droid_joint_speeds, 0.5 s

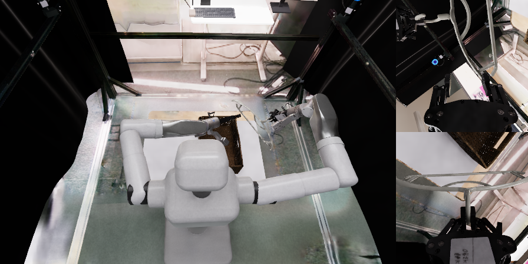R joints -42 103 40 -83 12 -46 61, 443 -406 316, 30 38 -88, 61 63 48, 6. L joints -85 17 104 -97 34 14 -14, 459 -203 314, 46 -83 -32, 32 49 -81, 50. Camera -178 34 1276, 49 -3 -87, -1 -100 2

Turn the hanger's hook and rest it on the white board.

[-0.11, -0.01, -0.12, 0.12, -0.02, 0.25, 0.04, 1.00, 0.00, 0.00, 0.00, 0.00, 0.00, 0.00, 0.00, 0.28]
